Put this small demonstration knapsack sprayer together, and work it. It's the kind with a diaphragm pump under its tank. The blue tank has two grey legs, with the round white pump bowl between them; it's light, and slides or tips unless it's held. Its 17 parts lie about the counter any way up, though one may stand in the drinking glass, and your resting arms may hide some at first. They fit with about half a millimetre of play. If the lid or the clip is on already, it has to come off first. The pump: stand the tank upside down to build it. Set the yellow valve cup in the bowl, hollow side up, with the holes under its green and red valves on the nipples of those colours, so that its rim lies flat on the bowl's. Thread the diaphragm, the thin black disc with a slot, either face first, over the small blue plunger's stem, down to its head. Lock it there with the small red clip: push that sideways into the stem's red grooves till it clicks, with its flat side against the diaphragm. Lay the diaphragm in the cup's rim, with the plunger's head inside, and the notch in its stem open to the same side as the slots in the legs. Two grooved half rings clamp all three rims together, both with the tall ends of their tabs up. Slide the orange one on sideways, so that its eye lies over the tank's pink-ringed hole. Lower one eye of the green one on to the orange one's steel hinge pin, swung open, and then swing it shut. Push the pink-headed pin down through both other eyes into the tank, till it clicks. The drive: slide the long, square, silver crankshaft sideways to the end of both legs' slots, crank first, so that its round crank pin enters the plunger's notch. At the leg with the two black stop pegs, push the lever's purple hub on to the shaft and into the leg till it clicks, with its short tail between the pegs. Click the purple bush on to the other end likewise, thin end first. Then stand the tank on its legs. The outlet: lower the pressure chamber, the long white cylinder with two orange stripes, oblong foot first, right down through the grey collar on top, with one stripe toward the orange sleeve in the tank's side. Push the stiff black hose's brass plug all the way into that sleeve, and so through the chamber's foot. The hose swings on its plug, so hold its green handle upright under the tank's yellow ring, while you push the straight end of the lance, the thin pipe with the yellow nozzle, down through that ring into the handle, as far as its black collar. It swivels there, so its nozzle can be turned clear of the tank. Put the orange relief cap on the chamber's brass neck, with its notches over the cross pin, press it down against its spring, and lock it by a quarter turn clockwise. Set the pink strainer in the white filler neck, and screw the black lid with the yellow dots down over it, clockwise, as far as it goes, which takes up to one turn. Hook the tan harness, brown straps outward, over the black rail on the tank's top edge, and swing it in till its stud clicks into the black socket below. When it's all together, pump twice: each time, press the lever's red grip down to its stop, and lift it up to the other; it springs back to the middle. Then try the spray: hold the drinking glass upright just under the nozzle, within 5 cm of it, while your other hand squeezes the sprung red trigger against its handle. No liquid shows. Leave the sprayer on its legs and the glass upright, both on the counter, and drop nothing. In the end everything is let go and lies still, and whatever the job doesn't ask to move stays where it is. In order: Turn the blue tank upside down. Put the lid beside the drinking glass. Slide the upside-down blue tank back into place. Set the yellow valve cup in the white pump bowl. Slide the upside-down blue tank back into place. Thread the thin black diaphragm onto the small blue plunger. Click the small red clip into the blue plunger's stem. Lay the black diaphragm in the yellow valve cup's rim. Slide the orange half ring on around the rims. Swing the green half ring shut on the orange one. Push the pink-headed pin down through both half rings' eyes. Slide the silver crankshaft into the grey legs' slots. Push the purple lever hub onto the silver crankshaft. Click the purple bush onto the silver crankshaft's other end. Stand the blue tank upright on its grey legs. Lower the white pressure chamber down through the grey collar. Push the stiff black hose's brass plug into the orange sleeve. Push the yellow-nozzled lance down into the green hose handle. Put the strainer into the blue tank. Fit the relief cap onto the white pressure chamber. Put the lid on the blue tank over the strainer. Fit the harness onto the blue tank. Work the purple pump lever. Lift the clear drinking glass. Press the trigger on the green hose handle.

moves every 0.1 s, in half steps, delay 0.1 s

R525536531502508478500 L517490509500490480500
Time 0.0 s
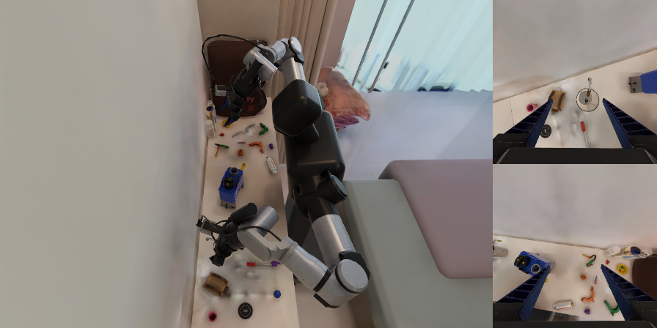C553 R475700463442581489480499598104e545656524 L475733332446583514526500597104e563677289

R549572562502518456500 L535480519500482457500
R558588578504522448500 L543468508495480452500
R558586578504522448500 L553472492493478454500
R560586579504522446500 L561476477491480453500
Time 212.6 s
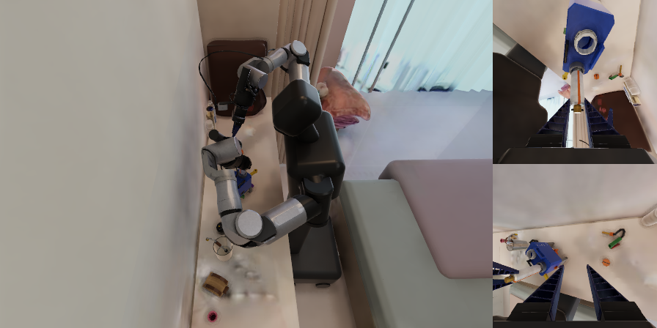C553 R483731465461588473511534593047e550665530 L499724419521586546409499543030e503679324

R468610563512576468506 L500510500
R469608563517570456506 L500510500
R463604564516566448506e367600470 L500510500
R461604564517564444500e375610453 L502510500
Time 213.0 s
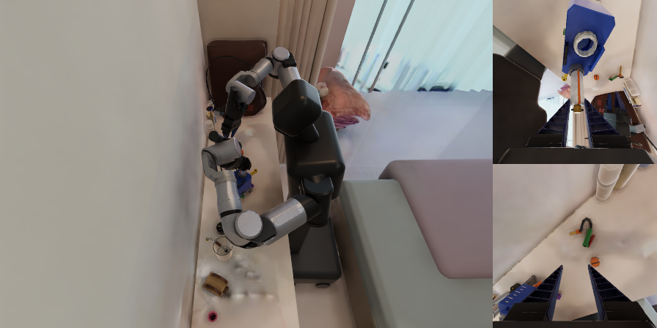C553 R476753479481598501564512576054e534674527 L498726419521586546409499542030e503680324

R477562536506540467500 L502522500
R491520513502514490500 L502534500
L502544498
L502548498
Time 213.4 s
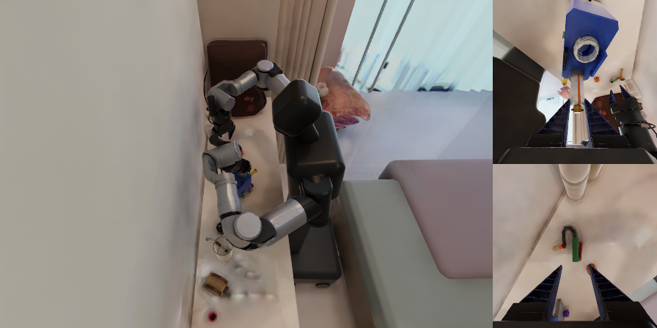C553 R473761483496600505577500563055e522685523 L498732419520586546409499542030e503683323

L502542498
L502536500
L502528500
L502522500
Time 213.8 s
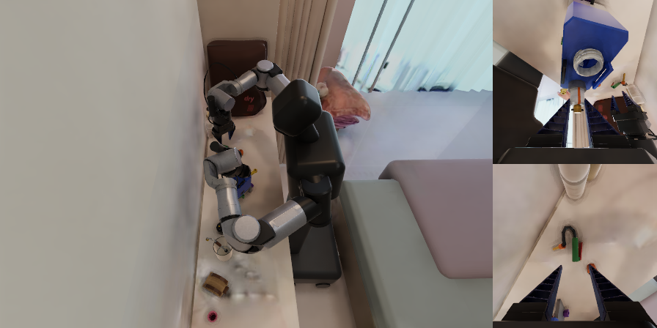C553 R473761483496600505577500563055e522685523 L498739419521586546409499542030e503686323

L502516498
L502512498
L502508498
L502504500e498512502
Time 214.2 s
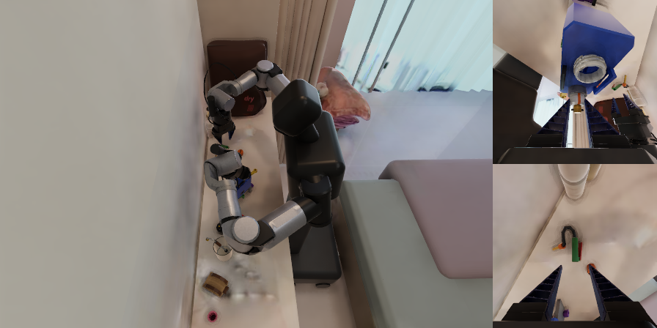C553 R473761483496600506577500563055e522685523 L498741419521586546409499542030e503687322

hold
hold
hold
hold
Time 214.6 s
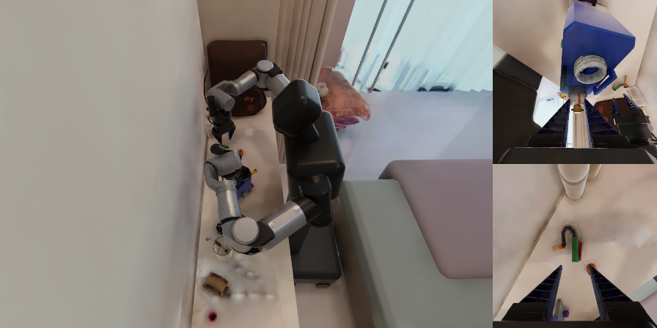C553 R473761483496600506577500563055e522685523 L498741419521586546409499542030e502689323

R500510502500500500488 L500502498500500498514
R498520502500500500488 L500502498500500498512
R500528500500500500480 L500502498498500500510
R500528500500498500486
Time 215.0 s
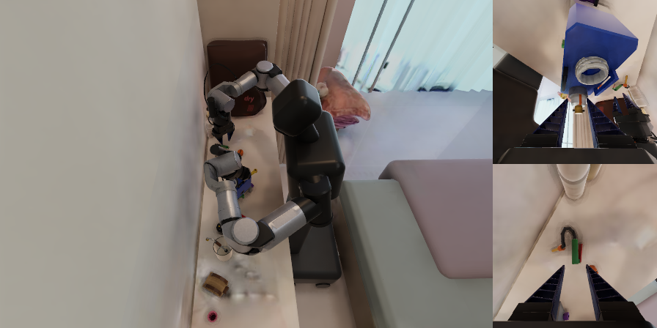C553 R473764483496600506578499563039e522686523 L499741419521586546410500543040e503688322

R500536500500498500492 L494478491
R500544502 L490460480
R502532502 L479452473499502504508
R500518500 L475456471495506505508
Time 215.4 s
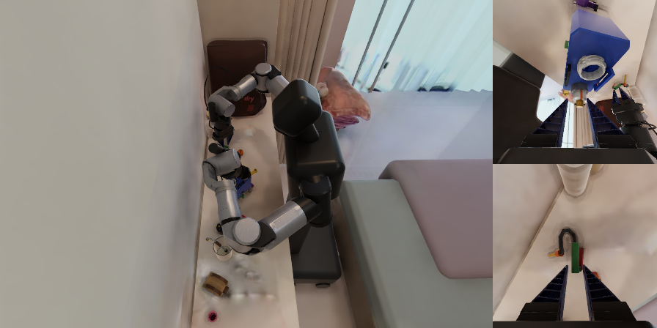C553 R473771484496600506577499564031e522688523 L498736415522587544410500544043e503686322

R498506498 L474480477488512508523
L475502483484516511519
R500500500500500500470 L476514485482518511530
R500500500500500500470 L475514483482520511520
